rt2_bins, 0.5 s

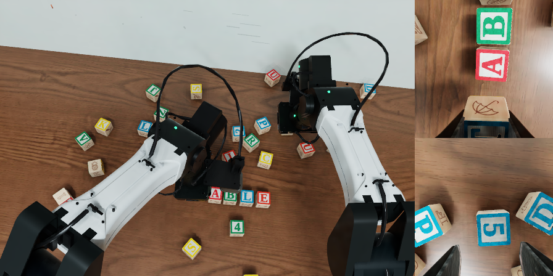R 572 -167 67, 38 6 -92, 14 -99 0, 45. L 383 32 72, 8 -17 -98, -100 -4 -7, 29. Camera 134 9 777, 46 3 -89, 11 -99 3

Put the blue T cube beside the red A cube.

0 128 127 113 127 133 128 131 128 128 112 131 134 128 204
